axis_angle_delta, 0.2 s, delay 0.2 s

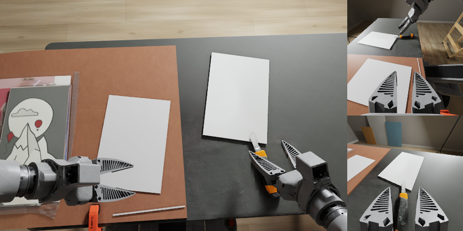R 371 -264 64, 67 22 -71, 31 -95 0, 90. L 277 120 104, 8 -65 -76, -99 -13 1, 58. Base. Camera 230 13 785, 31 -1 -95, 2 -100 2

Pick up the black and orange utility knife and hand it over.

right position: -5.3 -1.6 -0.1; rotation: -0.38 0.71 0.59 1.8; gripper: 8.2
left position: 0.7 -1.3 1.7; rotation: -0.08 -0.12 -0.99 2.9; gripper: 7.6
base: 0.0 0.0 0.0
